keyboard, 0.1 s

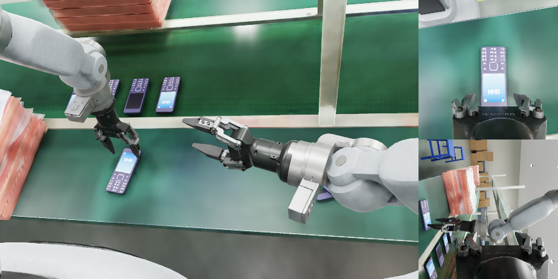R -160 561 388, -91 -1 41, 3 -100 4, 74. L -417 826 534, -6 98 -17, -95 0 31, 75. Camera 863, -18 82 54, 98 22 0

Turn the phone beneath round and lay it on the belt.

L> f4 s3 k1
